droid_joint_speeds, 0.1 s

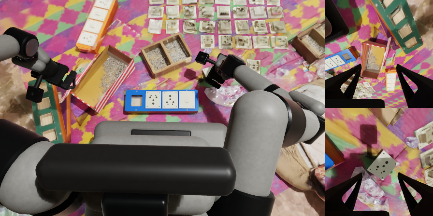R joints -19 44 -46 -93 -3 44 -32, 433 -221 61, 21 11 -97, 87 -46 14, 89. L joints -84 59 -110 -86 -91 -43 6, 314 347 240, 0 0 -100, 35 94 0, 89. Camera -10 -31 986, 30 3 -95, 2 -100 -3

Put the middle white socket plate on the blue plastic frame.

[-0.55, -0.15, -0.58, 0.50, -0.92, -0.85, -0.84, 0.00, 0.00, 0.00, 0.00, 0.00, 0.00, 0.00, 0.00, 0.00]
